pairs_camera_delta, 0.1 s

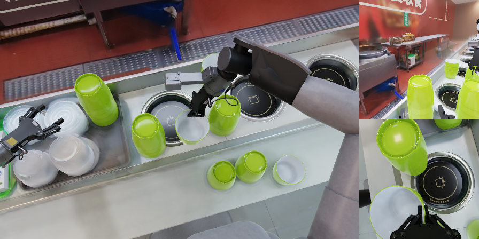R 35 -20 867, -39 49 78, -5 -86 52, 3. L -375 -12 774, 57 -63 53, 81 53 -24, 70. Camera 1047, 0 -41 -91

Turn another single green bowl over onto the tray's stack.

R: position x=+2 y=-4 z=-11 rotation rx=+1.8 ry=-1.9 rz=+0.6 grip=-3 | L: position x=+0 y=+0 z=+0 rotation rx=+0.0 ry=-0.1 rz=-0.1
